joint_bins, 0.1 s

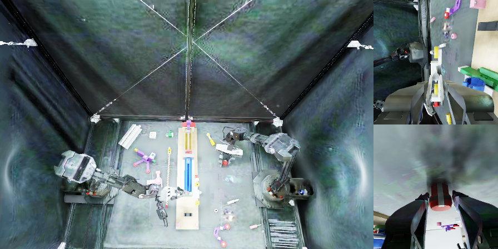R joints -50 15 34 29 60 35, 150 -229 26, -47 11 -87, -24 -97 1, 30. L joints -14 0 43 -37 -23 120, -52 0 155, 0 -91 -42, 0 42 -91, 21. Camera -208 17 1216, 45 -1 -89, 2 -100 2

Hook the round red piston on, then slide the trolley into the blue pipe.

128 124 127 127 132 130 0 131 124 125 133 143 120 0
